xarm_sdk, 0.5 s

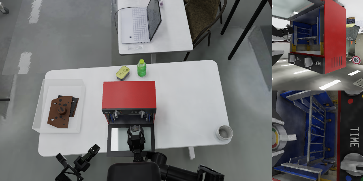R 415 -9 129, 94 4 -34, 4 -100 0, 47. L 304 193 193, 74 -67 0, 0 0 100, 19. Camera 49 -25 1329, 45 0 -89, -5 -100 -2
right.set_servo_cartesian([414.8, -9.5, 129.4, 179.4, -70.1, 3.1])
right.set_gripper_position(373)
left.set_servo_cartesian([303.9, 193.3, 192.8, 90.0, -0.2, 47.5])
left.set_gripper_position(150)

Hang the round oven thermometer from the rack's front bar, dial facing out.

right.set_servo_cartesian([443.2, -8.4, 126.8, 180.2, -70.2, -3.4])
right.set_gripper_position(13)
left.set_servo_cartesian([304.0, 193.4, 192.6, 90.1, -0.2, 47.6])
left.set_gripper_position(156)
